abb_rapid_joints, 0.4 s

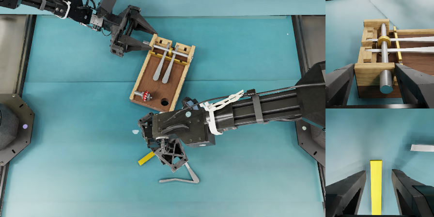R joints 4 32 -3 4 60 145, -50 5 15, -6 1 -100, -80 -60 4, 25. L joints 54 41 16 80 -75 -33, 266 40 52, -32 -94 -14, -95 32 0, 45. Camera -134 -1 685, 28 1 -96, 1 -100 0
T_ROB_R: MoveAbsJ [4.1,32.5,-3.1,4.4,59.9,144.9], vmax, fine, tool0;
T_ROB_R: g_MoveTo 24.8;
T_ROB_L: MoveAbsJ [54.0,41.0,16.3,80.2,-74.9,-32.6], vmax, fine, tool0;
T_ROB_L: g_MoveTo 44.8;

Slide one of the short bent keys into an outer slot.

T_ROB_R: MoveAbsJ [5.4,27.9,-1.5,3.9,62.4,132.2], vmax, fine, tool0;
T_ROB_R: g_MoveTo 24.4;
T_ROB_L: g_MoveTo 0.0;
